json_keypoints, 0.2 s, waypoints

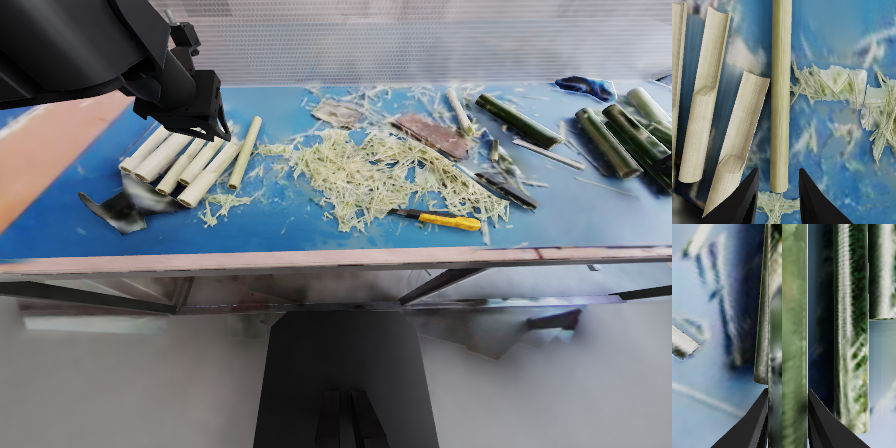R 491 -606 47, 42 -5 -91, -12 -99 0, 25. L 526 238 96, 34 -1 -94, -1 -100 1, 28. Base. Camera 219 26 305, 50 0 -86, 0 -100 -1
{"right": {"points": [441.2, -599.9, 155.4, 494.0, -583.8, 46.5, 488.6, -628.2, 46.5]}, "left": {"points": [485.3, 239.7, 208.6, 526.3, 214.3, 96.1, 526.5, 262.3, 95.6]}, "base": [0.0, 0.0, 0.000]}

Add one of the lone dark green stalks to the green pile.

{"right": {"points": [439.5, -605.9, 144.5, 491.8, -602.4, 36.1, 489.1, -622.2, 36.0]}, "left": {"points": [485.8, 240.3, 210.8, 528.3, 215.8, 98.7, 528.5, 263.7, 98.5]}, "base": [0.0, 0.0, 0.001]}
